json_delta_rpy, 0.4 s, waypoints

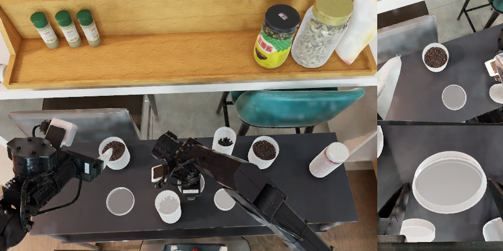R 272 21 -138, 2 0 -100, 100 5 2, 92. L 274 250 137, 78 -23 -58, -28 -96 0, 100. Camera 6 15 776, 45 1 -89, 2 -100 -1

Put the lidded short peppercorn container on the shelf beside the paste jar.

{"right": {"position": {"x": 0.0, "y": 0.4, "z": 3.2}, "rotation": {"roll": -0.2, "pitch": -0.1, "yaw": 0.0}, "grip": 0.94}, "left": {"position": {"x": 0.2, "y": 0.1, "z": -0.2}, "rotation": {"roll": 0.1, "pitch": 0.1, "yaw": -0.1}, "grip": 1.00}}
